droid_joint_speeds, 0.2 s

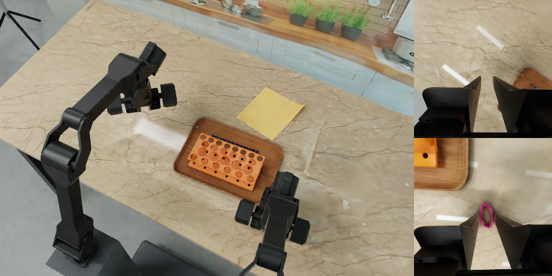R joints 6 90 48 -36 0 0, 290 -196 15, 21 2 -98, 11 -99 0, 28. L joints 0 109 98 -68 -9 -36, 405 257 138, 20 16 -97, 60 -80 0, 22. Camera -89 -191 1036, 46 23 -86, 45 -89 0

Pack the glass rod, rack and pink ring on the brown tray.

[0.00, 0.00, 0.00, 0.00, 0.00, 0.00, 0.67, -0.04, 0.00, 0.00, -0.01, 0.00, -0.02, 0.73]
